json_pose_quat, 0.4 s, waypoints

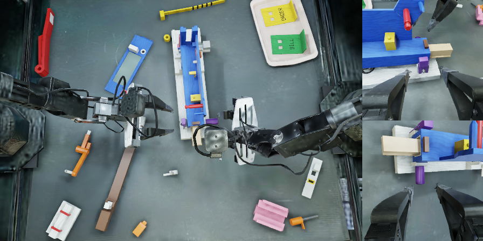R -8 -96 71, 40 45 -80, 89 2 46, 30. L 1 34 75, -6 -92 -40, -100 5 3, 42. Camera -199 8 874, 24 0 -97, -4 -100 -1
{"right": {"position": [-0.008, -0.096, 0.071], "rotation": [0.005, 0.623, 0.716, 0.316], "gripper": 0.030}, "left": {"position": [0.001, 0.034, 0.075], "rotation": [0.407, 0.581, -0.601, 0.369], "gripper": 0.042}}

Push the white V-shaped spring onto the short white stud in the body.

{"right": {"position": [-0.015, -0.201, 0.166], "rotation": [-0.040, 0.761, 0.596, 0.253]}, "left": {"position": [0.031, 0.032, 0.227], "rotation": [0.453, 0.517, -0.536, 0.491]}}
